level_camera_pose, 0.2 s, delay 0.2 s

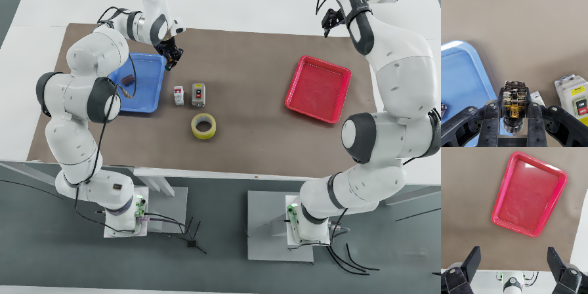R 435 756 713, 1 100 -3, 100 -1 -2, 88. L -208 1024 809, 3 100 -3, 93 -4 -37, 29. Camera 1142, 1 94 35, 100 -2 0
R609689428501600497600499498088 L448756452503600497593496463029

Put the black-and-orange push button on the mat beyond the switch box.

L461756448500600500596500472000
